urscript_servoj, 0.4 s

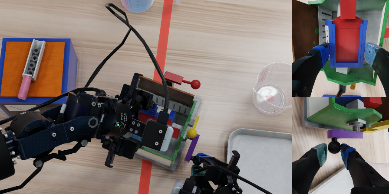R joints -3 44 -55 84 -24 -13 -6, 239 -95 50, 70 43 -57, 69 -19 70, 19. L joints -40 -30 74 83 -5 -34 25, 289 7 89, 24 -47 -85, -91 19 -37, 49. Camera 57 -20 913, 33 4 -94, 13 -99 0
servoj([-0.0462, 0.7607, -0.9634, 1.4652, -0.4120, -0.2273, -0.1065]) # right
rq_move(202) # right
servoj([-0.7014, -0.5214, 1.2938, 1.4482, -0.0835, -0.6004, 0.4306]) # left
rq_move(117) # left

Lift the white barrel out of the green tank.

rq_move(209) # right
servoj([-0.7924, -0.3919, 1.2698, 1.3831, -0.2811, -0.7716, 0.7280]) # left
rq_move(170) # left
